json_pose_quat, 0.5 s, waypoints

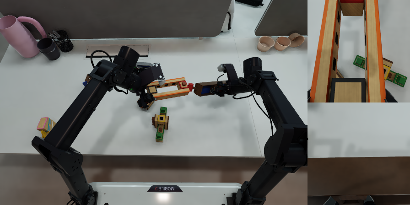R 436 -231 129, 31 55 -77, 35 -82 -45, 28. L 371 44 242, 20 -52 -83, -96 -26 -7, 67. Camera 2 7 865, 46 4 -89, 1 -100 -4
{"right": {"position": [0.436, -0.231, 0.129], "rotation": [0.268, -0.932, -0.130, -0.204], "gripper": 0.028}, "left": {"position": [0.371, 0.044, 0.242], "rotation": [0.150, 0.754, -0.588, 0.252], "gripper": 0.067}}

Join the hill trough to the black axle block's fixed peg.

{"right": {"position": [0.345, -0.187, 0.132], "rotation": [0.215, -0.974, 0.003, 0.068], "gripper": 0.000}, "left": {"position": [0.372, 0.045, 0.242], "gripper": 0.026}}
